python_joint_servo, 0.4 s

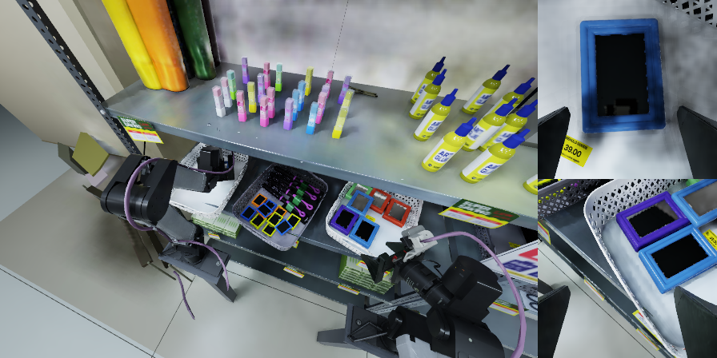R joints -3 12 21 -38 -42 -20, 166 -215 135, 69 63 -36, 68 -74 0, 87. L joints 10 82 24 23 -12 -9, 331 397 33, 76 34 -55, 41 -91 0, 87. Camera -120 1 700, 58 22 -79, 35 -94 0
right.servo_j([-0.054, 0.205, 0.363, -0.660, -0.725, -0.355])
right.gripper.move(0.087)
left.servo_j([0.167, 1.423, 0.414, 0.406, -0.209, -0.151])
left.gripper.move(0.087)

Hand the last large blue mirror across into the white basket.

right.servo_j([-0.046, 0.208, 0.379, -0.666, -0.764, -0.357])
left.servo_j([0.187, 1.552, 0.419, 0.505, -0.170, -0.118])
